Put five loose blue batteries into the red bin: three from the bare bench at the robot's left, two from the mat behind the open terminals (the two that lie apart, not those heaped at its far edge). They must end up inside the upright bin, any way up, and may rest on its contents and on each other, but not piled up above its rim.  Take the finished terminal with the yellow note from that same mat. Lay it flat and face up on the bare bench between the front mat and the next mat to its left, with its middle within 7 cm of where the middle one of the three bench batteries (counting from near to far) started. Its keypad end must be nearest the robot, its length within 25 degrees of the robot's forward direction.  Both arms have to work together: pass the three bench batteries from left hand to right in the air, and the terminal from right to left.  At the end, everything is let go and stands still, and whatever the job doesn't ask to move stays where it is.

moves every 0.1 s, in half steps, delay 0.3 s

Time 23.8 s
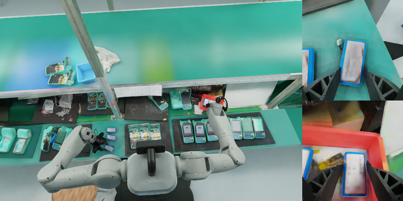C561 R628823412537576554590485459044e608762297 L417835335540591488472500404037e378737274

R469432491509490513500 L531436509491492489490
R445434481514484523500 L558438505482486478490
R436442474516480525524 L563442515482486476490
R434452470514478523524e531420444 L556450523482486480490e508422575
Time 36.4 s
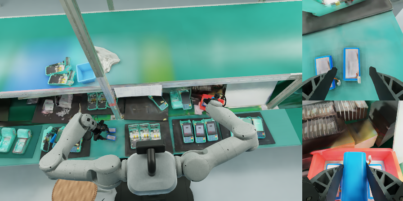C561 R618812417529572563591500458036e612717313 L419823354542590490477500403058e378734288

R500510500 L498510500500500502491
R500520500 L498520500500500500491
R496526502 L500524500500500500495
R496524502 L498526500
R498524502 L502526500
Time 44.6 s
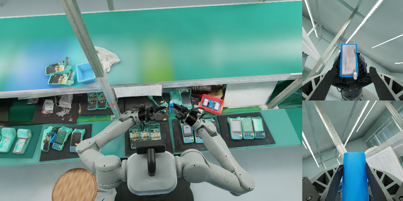C561 R527737372421463549528549582036e610757266 L520745367586450501474452416058e404770314

R598632597457536468490e526446528
R622644597455540464490e525440536
R641648586455542462490e522438546
R658646576455544458490e520438552
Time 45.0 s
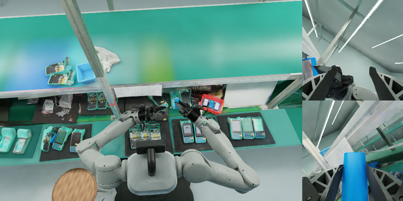C561 R540757389429490570551561561036e614749270 L520745367586450501474452416058e404770314

R667634562456544456490e513442559
R668614548460544454490e509446565
R664594536464540455490e502452568
R650576527465538459490e496462570
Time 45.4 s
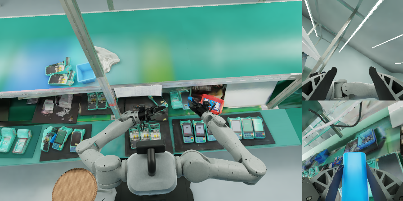C561 R570787407458533584581555519036e618736280 L520745367586450501474452416058e404770314

R637558518471536461490e492470568
R615538512477530466490e489474561
R596524508480526470490e487482555
R572514506484520475490e488490545
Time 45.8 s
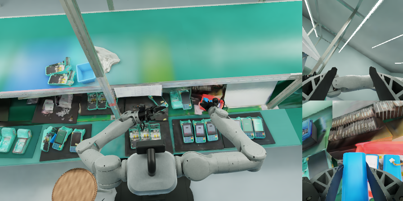C561 R604806414499563578594527480036e618727293 L520745367586450501474452416058e404770314

R548510504487514483490e491494533
R528504502493508491490e494496520
R512500501e497498508
hold
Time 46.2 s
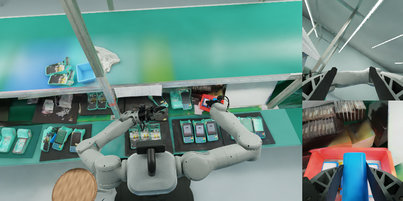C561 R622811415525571566592504461036e616723304 L520745367586450501474452416058e404770314

hold
hold
hold
L498504500e498500498
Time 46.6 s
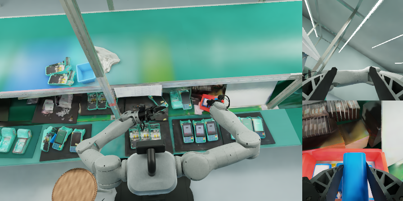C561 R624812415528571564591501459036e615723306 L520745367586450501474452416058e404769314

L492514499505500506500e494498496
L482532496515498515500e485492491
L470548497520496522500e475488484
L462564497524496528500e472484480
L452580498525496536500e466480475
L438596499526498544500e462474471
L423608504528498551500e461470469
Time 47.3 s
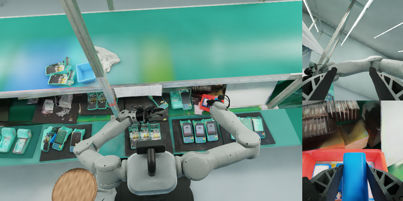C561 R624812415528571564591500459036e615723306 L516752366592461497480460410058e401768312

L409618508527496555500e461468467
L391624511525498558500e461464465
L371626511521498564500e463460463
L354618516516496566500e463458461
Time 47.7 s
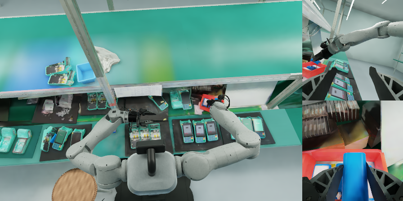C561 R624812415528571564591500459036e615723306 L504772365600495493491476403058e394762306

L338608512514496565500e467456463
L328596511511494565500e469456463
L325578509507494563500e473456466
L327560503505494559500e479460468
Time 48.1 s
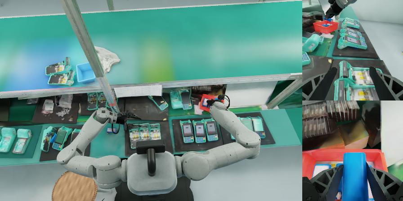C561 R624812415528571564591500459036e615723306 L477798368591541496500490401058e386755299

L335542500504492552500e482462470
L354530496500494546500e486466477
L378518494499494538500e489472483
L410506498500494526500e493480487
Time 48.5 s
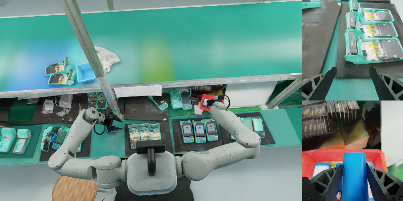C561 R624812415528571564591500459036e615723306 L442813369564577503507498400058e381747293

L444504495499496516500e495488492
L476504496499498506500e498494496
L494502496
L496502498
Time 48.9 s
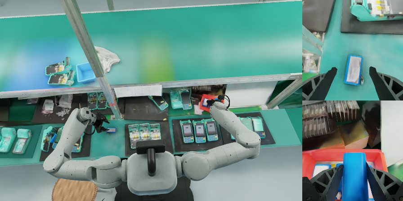C561 R624812415528571564591500459036e615723306 L420816369544590505511500401058e379742289

L496500498
hold
hold
hold
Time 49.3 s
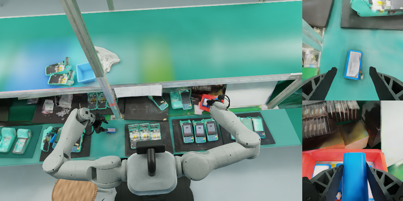C561 R624812415528571564591500459036e615723306 L418816369542590505511500401058e379741289

hold
R500506500 L500512498
R498512500496500502490 L500522498
R498516498494500501490 L502528498
R500514500496500502490 L502530498
R498516498496500504490 L502530500
R498516498494500501490e492486517 L502528500
R500514498494500501490e492484519 L502528498
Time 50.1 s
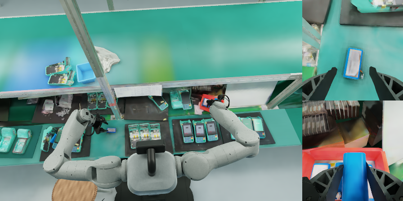C561 R624813415528573563591500459036e615722308 L418820369542590505512501401058e380742289

R502510500496498502490 L502528498
R502512498496500502490 L502530498
R500514498494500501490 L502528500
R498516498494500503490 L502528498
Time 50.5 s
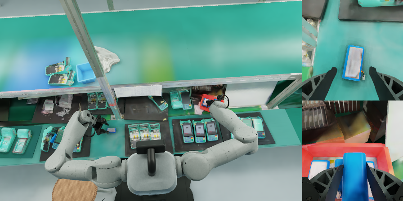C561 R624816415527575560591500459036e613721311 L417825369542590505512501401058e380744290

R498514500 L502528498
R498512500496498502490 L502528498
R498512500e490488519 L502526500
R500506500498500502514e493488515 L502516500498500500464
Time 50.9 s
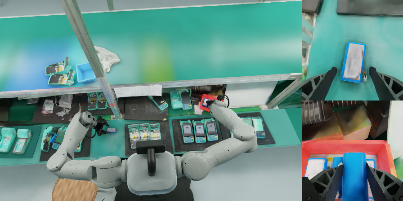C561 R624819415526578557591500459036e612720313 L417831369542590505512501401058e381747290

R502502498498500500508 L502506498498500500465
L502500500500502500478
L502500500500500500486
L502500500500500500486
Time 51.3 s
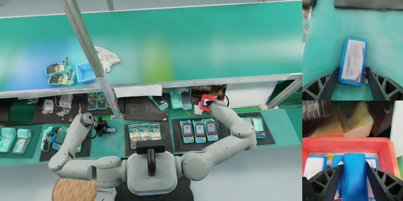C561 R624821415525579556591500459042e611719315 L417835368542590505512500401041e382749291

L502500500500500500486
hold
R496474498 L506474499
R490448495502498502500 L510446497498500496490
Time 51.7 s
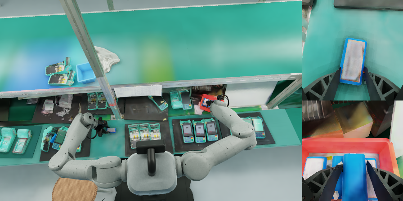C561 R624820415525579556591500459044e612719315 L417835368542591504511500401037e382748291

R463428491511490513524 L533426489493496483490
R440428477516484519524 L556422481488492475490
R426434472520484524513 L570432474484492471490
R420438475522482524500 L573440470483490468490
R420438477522480524500 L572444474481490468490e496486498
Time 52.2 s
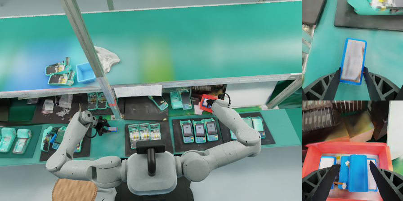C561 R620810412518578559593506464060e615720305 L424824366550587502513494401037e380745290

R422438475520482526500 L572444480483492468490e498492502
R426438474520482524500 L573442492485492469490
R426440472522482522500 L572444498483492468490
R426444470520482524500 L576446500483492466490
